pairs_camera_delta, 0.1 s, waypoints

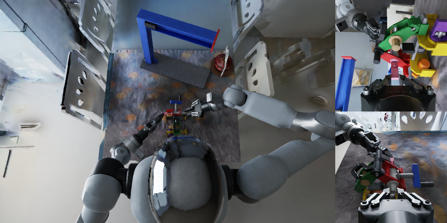R 89 10 1162, -69 24 69, 0 -95 32, 17. L -25 20 1168, 70 -68 21, 4 33 94, 18. Camera 1217, -1 -31 -95

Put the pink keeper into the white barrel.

R: position x=-1 y=+0 z=+0 rotation rx=+0.1 ry=-0.1 rz=+0.1 grip=-17 | L: position x=+4 y=+0 z=-1 rotation rx=+0.1 ry=+0.0 rz=+0.2 grip=-18
